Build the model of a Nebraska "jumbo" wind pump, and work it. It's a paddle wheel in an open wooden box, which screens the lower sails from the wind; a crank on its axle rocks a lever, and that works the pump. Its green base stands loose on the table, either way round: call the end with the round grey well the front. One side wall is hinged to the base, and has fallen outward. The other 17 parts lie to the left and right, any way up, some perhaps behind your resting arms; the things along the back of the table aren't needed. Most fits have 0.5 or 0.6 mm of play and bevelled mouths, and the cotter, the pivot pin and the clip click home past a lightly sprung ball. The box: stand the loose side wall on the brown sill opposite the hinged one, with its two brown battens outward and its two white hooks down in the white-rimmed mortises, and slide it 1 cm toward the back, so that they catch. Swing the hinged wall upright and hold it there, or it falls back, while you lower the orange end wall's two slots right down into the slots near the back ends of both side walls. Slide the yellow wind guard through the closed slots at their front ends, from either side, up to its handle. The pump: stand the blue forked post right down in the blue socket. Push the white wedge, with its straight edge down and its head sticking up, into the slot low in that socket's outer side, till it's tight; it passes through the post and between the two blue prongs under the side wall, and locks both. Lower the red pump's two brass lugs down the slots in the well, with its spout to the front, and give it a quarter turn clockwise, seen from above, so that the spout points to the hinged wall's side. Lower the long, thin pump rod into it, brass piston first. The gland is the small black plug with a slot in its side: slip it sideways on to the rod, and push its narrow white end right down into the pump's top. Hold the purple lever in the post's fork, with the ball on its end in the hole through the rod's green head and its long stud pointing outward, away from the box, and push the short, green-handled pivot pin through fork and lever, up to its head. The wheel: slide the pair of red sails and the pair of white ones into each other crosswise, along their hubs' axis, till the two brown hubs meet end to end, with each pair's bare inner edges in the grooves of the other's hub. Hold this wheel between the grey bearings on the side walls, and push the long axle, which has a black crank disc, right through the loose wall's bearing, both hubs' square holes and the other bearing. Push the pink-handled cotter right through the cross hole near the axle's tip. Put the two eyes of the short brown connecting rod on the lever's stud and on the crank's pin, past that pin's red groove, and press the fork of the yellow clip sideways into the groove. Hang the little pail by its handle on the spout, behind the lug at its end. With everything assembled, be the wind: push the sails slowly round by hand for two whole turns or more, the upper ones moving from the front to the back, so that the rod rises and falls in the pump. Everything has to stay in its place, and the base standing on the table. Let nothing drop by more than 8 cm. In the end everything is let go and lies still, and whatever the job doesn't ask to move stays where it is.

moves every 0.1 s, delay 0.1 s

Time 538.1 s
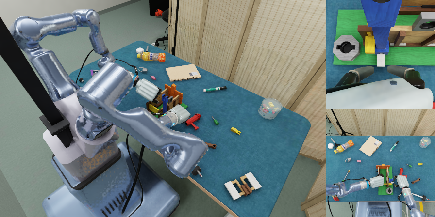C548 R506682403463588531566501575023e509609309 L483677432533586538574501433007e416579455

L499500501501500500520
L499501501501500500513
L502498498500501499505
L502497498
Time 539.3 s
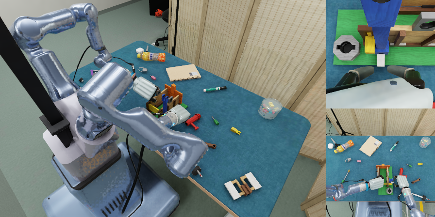C548 R506682403463588531566501575023e509609309 L480671429533586538573502432018e415574456

hold
hold
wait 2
L495497506496496499500
L489494513493492499500
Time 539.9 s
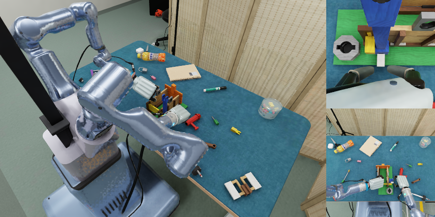C548 R506682403463588531566501575023e510609308 L479669430533587536576499435018e412573457

R503499500500494496505 L482492522491488499500
R506498500500488493505 L479491525490486498500
R508498499500484490506 L477490528489484498500
R508498500499483489505 L476490528488484498500
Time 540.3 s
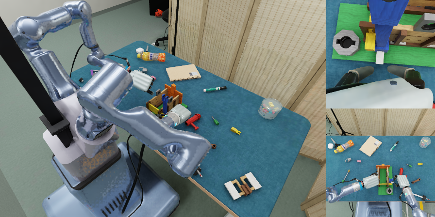C548 R509681402467591526553495585026e512605308 L471665440528592528587488452018e403573461

R508498499499483489506 L476489529488484497500
R509497500500482489505 L475489529488484497500
R509498499499482489506 L475489529488484498500
R509498499499482488505 L475489529489484498500
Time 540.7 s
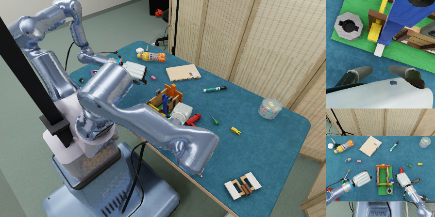C548 R512680402475595519531489594029e516598308 L462661450526595517595478476018e392571464

R508498500499482488506 L475489529489484498500
R509498499499482488505 L475489529488484498500
R509498500499482488506 L475489530489484498500
R510498500499481487505 L475489530489484498500
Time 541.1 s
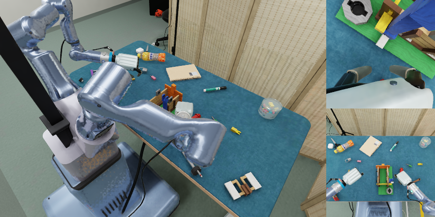C548 R516680402485598513506488599033e520592311 L453656461527596506596473501018e383568465

R509497500500481488506 L475490529488484498500
R510496501500482488505 L475489529489484498500
R509497500500482488505 L475489529489484498500
R507497501500483489500 L477490527490485498500
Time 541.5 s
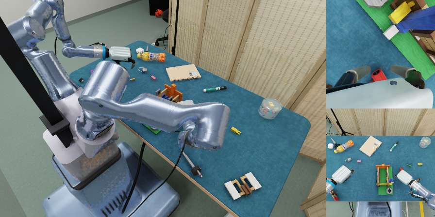C548 R520679401497599511481489597035e524587317 L444652472530595496592472527018e377565464

R504498501500488492500 L484494519494490499500
R503498502500491494500 L487495514495492499500
R503498501500491495500 L488494513494493499500
R503498501500491495500 L488495514495493500500
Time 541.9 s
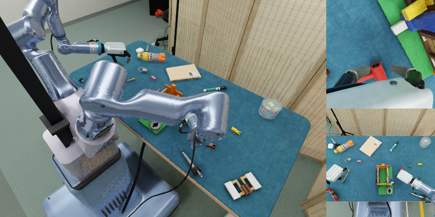C548 R521678401503599510469491595036e525584321 L440649477532594491588473539018e373562464

R502498501501492495500 L490496512496494500500
R501498501501494496500 L491498509497495500500
R502498501500491495500 L494500505499497500500
R503498501500487493500 L497501501
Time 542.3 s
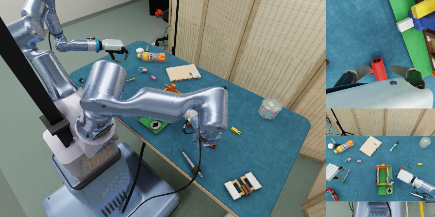C548 R523678401510599511457494590036e525583325 L437648481533594490585475545018e372560463

R505498501500488493500
R503498500500488493500
R503498501500487493500
R502498501500488494500
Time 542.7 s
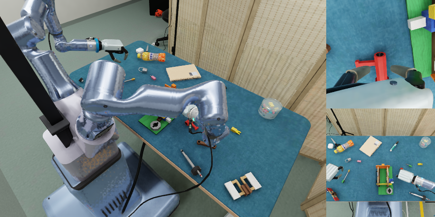C548 R526677401517598513444499583036e525582328 L437648481533594490585475546018e371560463

R500499501500493497500
R496500501
R496501501
R496501501
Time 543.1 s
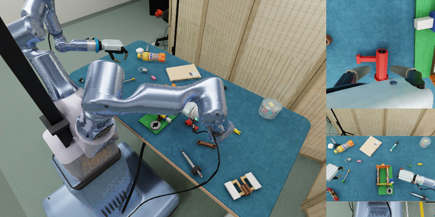C548 R526677401519597514440501580036e525582331 L437648480533594490585475546018e371560463

R497500501
R498500500
R498500500
hold
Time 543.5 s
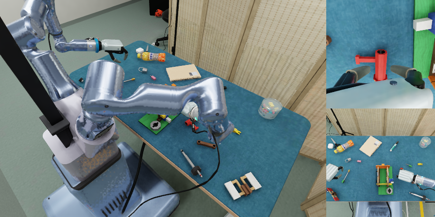C548 R526677401519597514439501580036e525583331 L437648480533594490585475546018e371560463

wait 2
R499510501
R500518501
R500520500
R500514499
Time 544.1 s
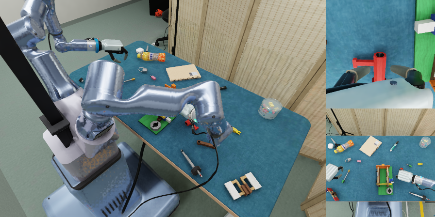C548 R526683402519597514439501579036e524588332 L437648480533594490585475546018e371560463

R500511500
R501510500
R501510499
R501509499
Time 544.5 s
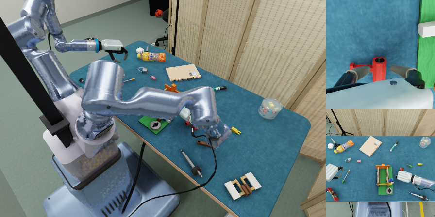C548 R526686402519597514439500579036e522593334 L437648480533594490585475546018e371560463

R501508499
R501507500500501500500
R501508499
R501505499
